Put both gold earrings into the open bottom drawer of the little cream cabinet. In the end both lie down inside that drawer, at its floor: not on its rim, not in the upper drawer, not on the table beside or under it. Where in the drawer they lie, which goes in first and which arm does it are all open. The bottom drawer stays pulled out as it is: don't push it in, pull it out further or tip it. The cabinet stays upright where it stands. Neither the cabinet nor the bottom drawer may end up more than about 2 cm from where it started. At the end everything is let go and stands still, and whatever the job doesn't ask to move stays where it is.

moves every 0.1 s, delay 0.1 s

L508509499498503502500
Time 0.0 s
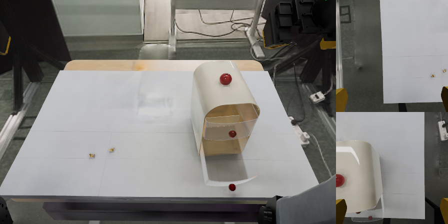C548 R559561349498587549600501502093 L404563349501589546600501497093

L515518498496507504500
L523527496494511505500
L527528496495512506500
L524522497498511507500
L524521497499512507500
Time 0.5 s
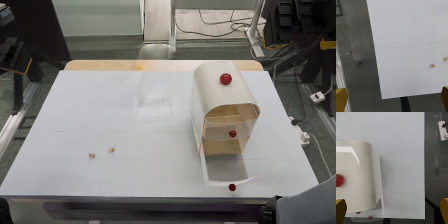C548 R559561349498587549600501502093 L413576347503594534598503482093

L524521498499512506500
L523521498499511506500
L524523498498511505500
L525525498498512505500
L523525499497511505500
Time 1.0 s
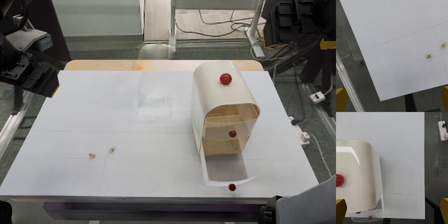C548 R559561349498587549600501502093 L424587345502596527593508464093

L524527499496512504492
L525530501495512504492
L525531500495512504500
L526532499494513504481
L527532499494514504481
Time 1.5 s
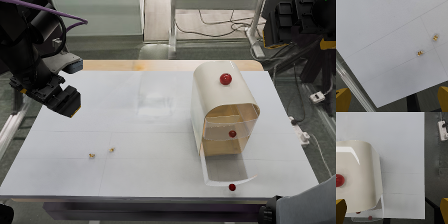C548 R559561349498587549600501502093 L433597343501598519586509450081

L526531499494514503490
L526533498494514503481
L527533497494515503481
L527531496494515502490
L526531496493515501480
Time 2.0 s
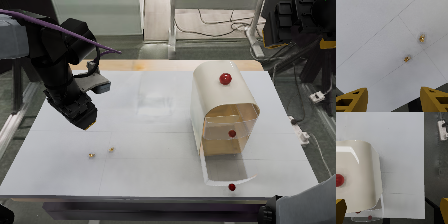C548 R559561349498587549600501502093 L445611342499599510574507434049

L523528496493513501481
L520525496494512501490
L519521494494511500500
L515516494495509499500
L513514493495508499500
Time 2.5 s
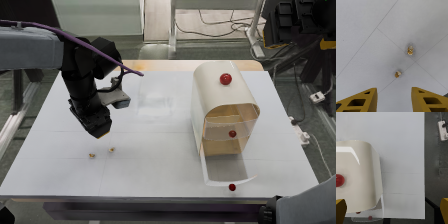C548 R559561349498587549600501502093 L451619343497600506566506425030

L511513493494507499500
L510513492494506499500
L510512492494506499500
L510510492495506499500
L510510492495506499500
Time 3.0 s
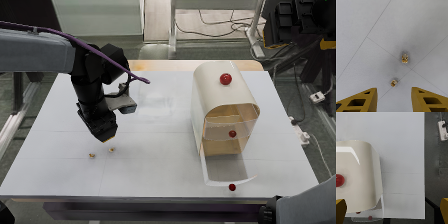C548 R559561349498587549600501502093 L455623343498600504561504421030

L509509492495505499500
L507507492495504499500
L505505493495503499500
L504504493495503499500
L504503493496503499500
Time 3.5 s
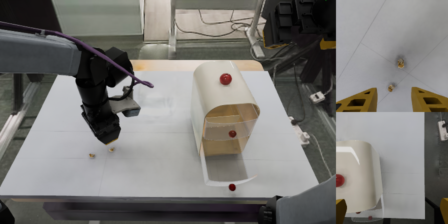C548 R559561349498587549600501502093 L456624342498600502559503419030

L504503493496502499500
L504503494496502499500
L503502494497502499500
L502501496
L501500497
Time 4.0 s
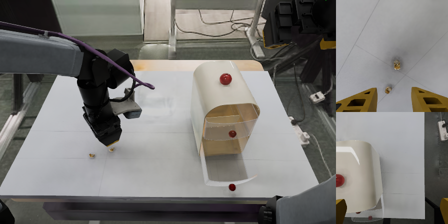C548 R559561349498587549600501502093 L457625341499600500558501418030

hold
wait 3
L499510499
L498519498
L498519498
L499521500
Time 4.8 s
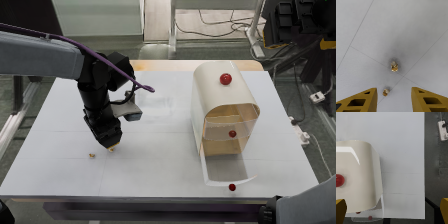C548 R559561349498587549600501502093 L456629340499600499557500418030

L501519503
L502519503
L501518502
L501515502
L501511502
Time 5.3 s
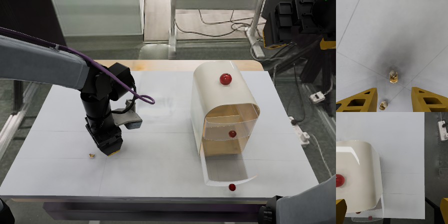C548 R559561349498587549600501502093 L456635340499600499557500418030

L501511502
L500512501
L500513500
L500512500
L500508501500500500495
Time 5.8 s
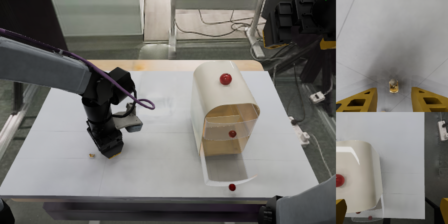C548 R559561349498587549600501502093 L457638340499600499557500418030

L500505501500500500495
L500504500500500500492
L499504500500499500492
L499504500500499500492
L499503500500499500492
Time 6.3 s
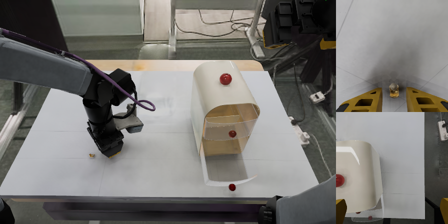C548 R559561349498587549600501502093 L457638340499600500557500418019

L499503500500499500492
L499501500500499500494
L499501500500499501495
L499501500500500501495
L499501500500500501495
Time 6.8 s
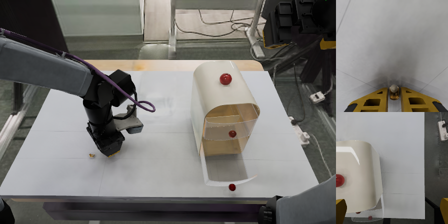C548 R559561349498587549600501502093 L457639340500600499557500418008

L499501500500500501495
L499501500500500501506
hold
hold
hold
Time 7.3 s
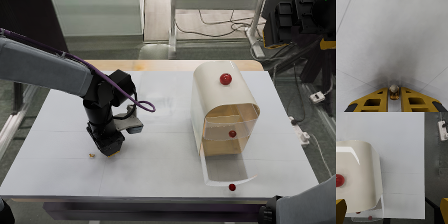C548 R559561349498587549600501502093 L457639340500600499557500418008

hold
L500487499
L501473499500501500500
L509462494502508500500
L518452491504515499500
L525454488507522497500
L526459487508525497500
L524466486508526498500
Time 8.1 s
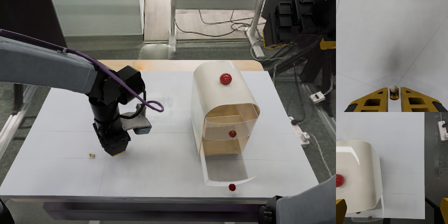C548 R559561349498587549600501502093 L464631335501600501541501409008

L524469487508526498500
L525469489509526498500
L527467491510526497500
L528466491511526497500
L528465491511526497500
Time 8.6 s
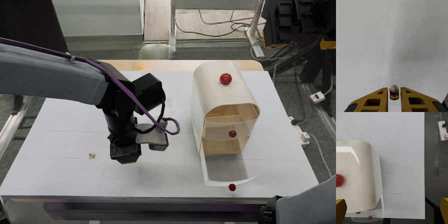C548 R559561349498587549600501502093 L475629328501600506509506401008

L528465491512526497500
L528465492512526497500
L528465492512526498500
L528465492512526498500
L528466492512526499500
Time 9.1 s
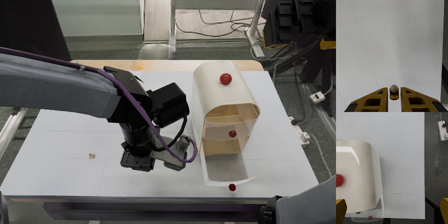C548 R559561349498587549600501502093 L486624322505599515475516404008

L527469491511526500500
L526471492511526502500
L525474493511526503500
L524479494511526504500
L523481494511526505500
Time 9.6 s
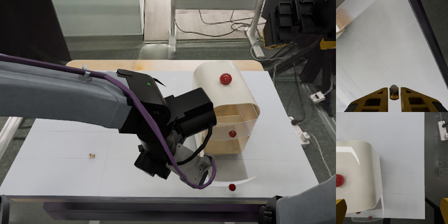C548 R559561349498587549600501502093 L498618317511597523446526420008

L524481496511526506500
L525479497511526506500
L525479499512525506500
L523480500512525506500
L523481502512525507500
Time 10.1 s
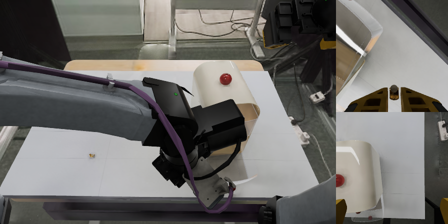C548 R559561349498587549600501502093 L509615313514594530422529445008

L523482503513526507500
L524482506513526508500
L523482506513526508500
L516482507510519506500
L513483507510517506500
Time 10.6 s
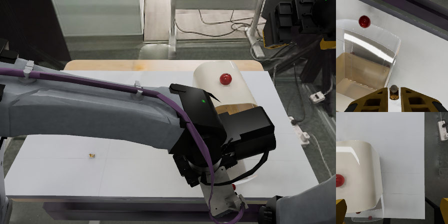C548 R559561349498587549600501502093 L519614314517592536407527474008

L511484508509515505500
L513484508509515505500
L510485506507512504500
L509485506507511503500
L508485506507510503500
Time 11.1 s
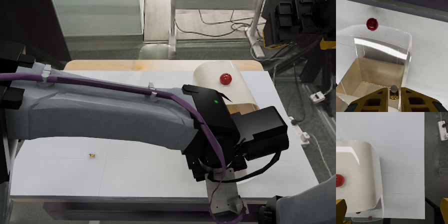C548 R559561349498587549600501502093 L523613315517590540403523489008

L509485507507510503500
L511485507507509503500
L511485507507509503500
L507486506505507502500
L503486505504505501500
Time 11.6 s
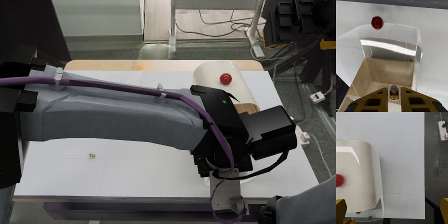C548 R559561349498587549600501502093 L526613317518589542402520501008

L501486504503503501500
L501486504503502500500
L501486504503501499500
L501486504
L500487503
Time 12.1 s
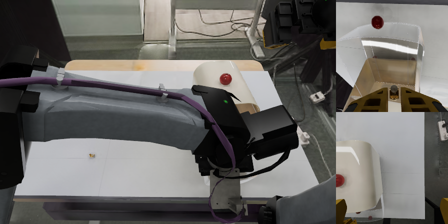C548 R559561349498587549600501502093 L527612317518588543402519504008

L500489502
L498493501
L498495501
L499495500
L500495500
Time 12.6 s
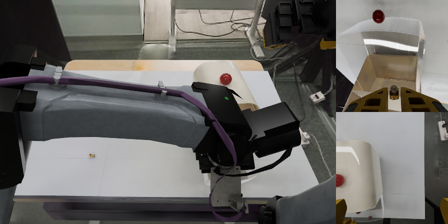C548 R559561349498587549600501502093 L527611318518588544402518504008

L500495500
L500495500
L500495500
L500495500
L500495500
L500496500
L500496500
L500498500
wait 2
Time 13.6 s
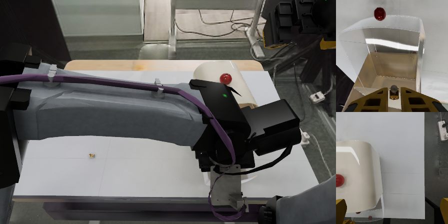C548 R559561349498587549600501502093 L527610318519588544402519504008

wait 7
L502506502
L504510504501500501500
L509520509503500501500
L514530514505499501500
L519541518506500501500
L520550520505500502500
L518550520505500503500
L514544519503499502500
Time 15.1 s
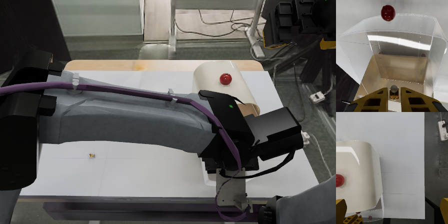C548 R559561349498587549600501502093 L532617321520585548402520505008

L512538517503499502500
L511533515
L510531513
L510528512
L509524511
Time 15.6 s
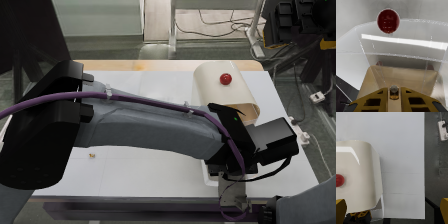C548 R559561349498587549600501502093 L534624324519585549402519505008

L510523512
L510523512
L510523512
L509522511
L508519510501500500514
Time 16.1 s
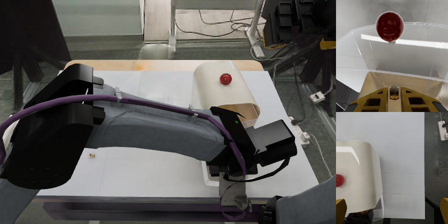C548 R559561349498587549600501502093 L534626325519585550402518505008

L508517509501500500510
L507517508501500500505
L506517507
L506517507
L505516506
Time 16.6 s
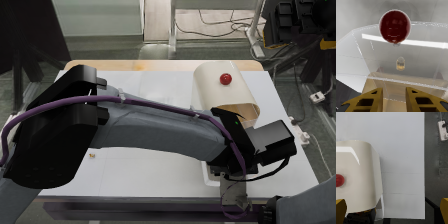C548 R559561349498587549600501502093 L536629326519584550402519505019

L503510504
L502502502
L502497501
L502497500
L500498500
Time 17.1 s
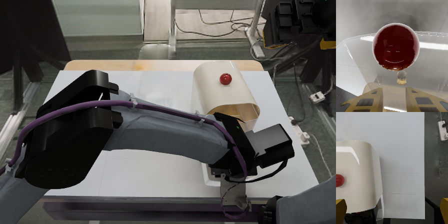C548 R559561349498587549600501502093 L536632327519584550402518505019

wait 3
L496493497
L493487494
L490479490
L486471485
L481461482
L478453478
L473446473
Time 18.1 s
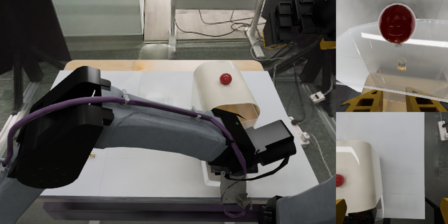C548 R559561349498587549600501502093 L536626327520584551402519506019

L467445469498499502500
L455459472494492500500
L445474477489486499500
L453489484490487500500
L454499486488485499500
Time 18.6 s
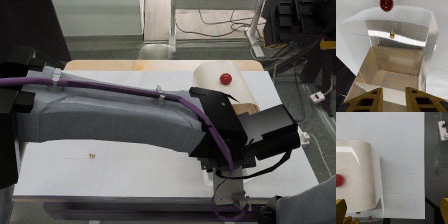C548 R559561349498587549600501502093 L525610319520584550403524498019

L454504486486482496500
L448505486483479495500
L448499488483476492500
L449497489483475491500
L448500489483475492500
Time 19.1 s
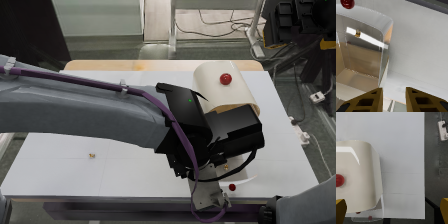C548 R559561349498587549600501502093 L511612318514589544407527476019

L448504490482475493500
L448506491482475494500
L448507493483474495500
L448507494483474495500
L448508496483475496500
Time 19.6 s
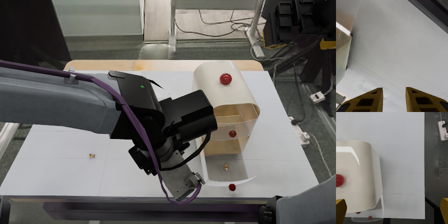C548 R559561349498587549600501502093 L494614320510593534421528445019

L448509497483475496500
L462506493486482497500
L463507492486483498500
L461508494486482498500
L464508492487485499500
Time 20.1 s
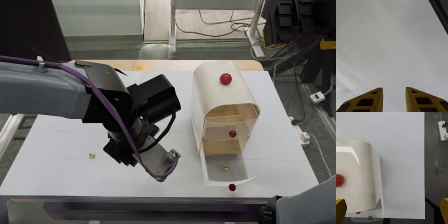C548 R559561349498587549600501502093 L478617325506597524442523422019

L462508496487483499511
L462508496487483498511
L465508493487485499507
L463508495487484499500
L463509496487483499500
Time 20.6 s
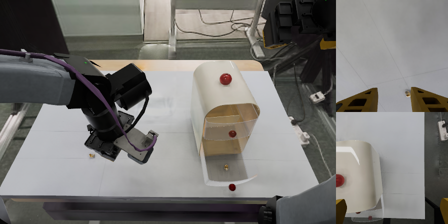C548 R559561349498587549600501502093 L466620331502598518459517410029

L467508493487485499500
L467509492487485500500
L472509489487487500500
L473510488487488500500
L474511486487489501500
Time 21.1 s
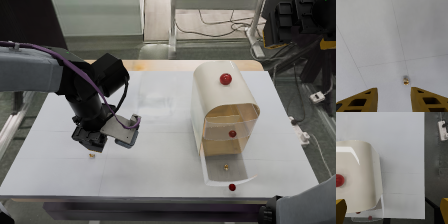C548 R559561349498587549600501502093 L455622337501599513478513403029

L482511481487493501500
L485512479487494501500
L486512479487495501500
L485511480487494501500
L485511480487494501500
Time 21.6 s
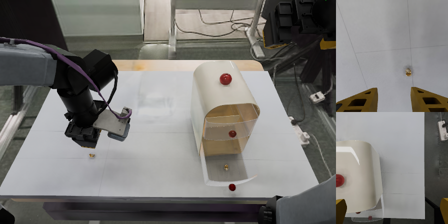C548 R559561349498587549600501502093 L450623340500599511487511401029

L487510480488495501500
L488510480488495500500
L489509480488495500500
L491508479489496500500
L494507478489498500500
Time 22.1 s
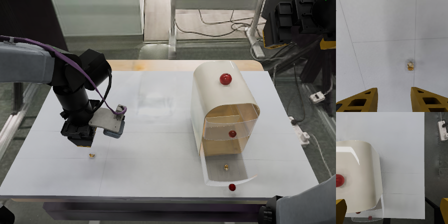C548 R559561349498587549600501502093 L446625341498600508493508401029

L496506477489499500500
L496506477489499500500
L497506477490499500500
L497505478490498500500
L497505480491499500500
L497504484493499500500
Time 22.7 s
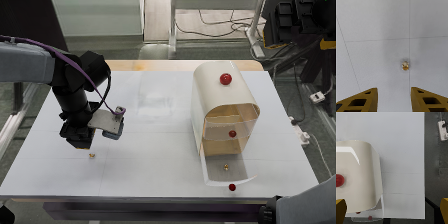C548 R559561349498587549600501502093 L445626338499600503493503400029

L498503489496499500500
L499501495
hold
hold
L500499502
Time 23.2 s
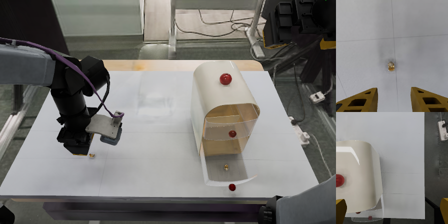C548 R559561349498587549600501502093 L445627335498600498494498400029

L500499502
L500499502
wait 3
L500499502
hold
L500508502501498500500
L500517503501496500500
L501516504501496500500
L502518508502495499500
L503518510502495499500
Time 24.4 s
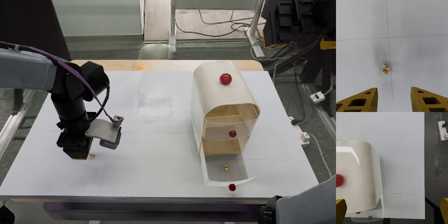C548 R559561349498587549600501502093 L444630334498600497497497400029

L503520509502495499500
L503518508502495499500
L503515509502496499500
L503512509503496499500
L503512509502496499500
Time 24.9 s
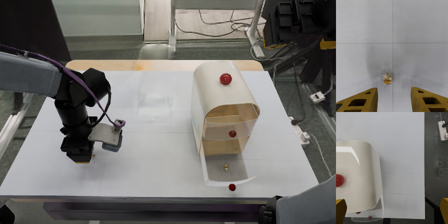C548 R559561349498587549600501502093 L444635335498600497501497400029

L503513507502496499500
L502514507501497499500
L502512506501497499495
L503509506502498499495
L503506506502499499492
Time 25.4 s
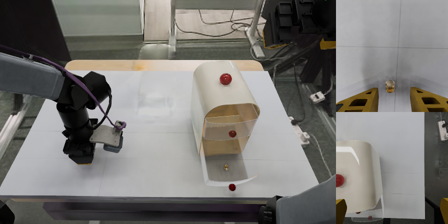C548 R559561349498587549600501502093 L444637335498600498504498400025

L503505506501499499492
L503505506501499500492
L503505506501499500492
L503503505501499500492
L503501505502500499494
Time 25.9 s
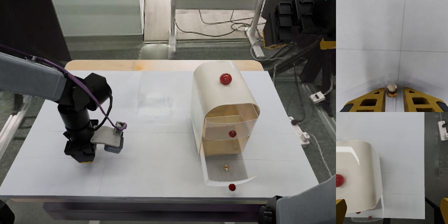C548 R559561349498587549600501502093 L444639335498600497505498400012

L502500504501500499495
L502500503501500499495
L502500503501500500495
L502500502501500500495
L501500502501500500506
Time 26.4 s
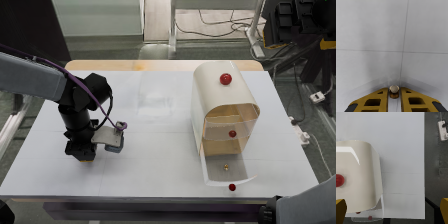C548 R559561349498587549600501502093 L444639336498600498505498400008

L501500502
L501500502
L501500502
L501500502
hold
L501500502
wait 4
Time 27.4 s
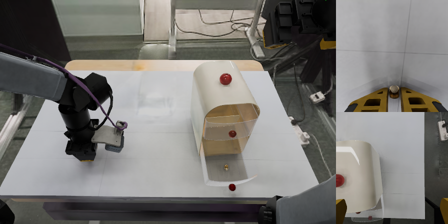C548 R559561349498587549600501502093 L444639336498600498506498400008

hold
L501487500
L502474500500501500500
L512463495502507499500
L519457484502513500500
L526462473502520500500
L529469470503523501500
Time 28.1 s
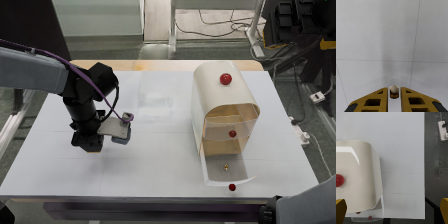C548 R559561349498587549600501502093 L453630338503600506496506400008

L529476471503524502500
L528479472504524502500
L529478476506524502500
L529478478507524502500
L530477481509524502500
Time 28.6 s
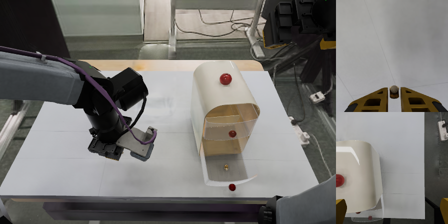C548 R559561349498587549600501502093 L469626329506599511466512407008

L530478484509524502500
L530480486509524503500
L530483488509525504500
L530487489510525506500
L529488489510525507500
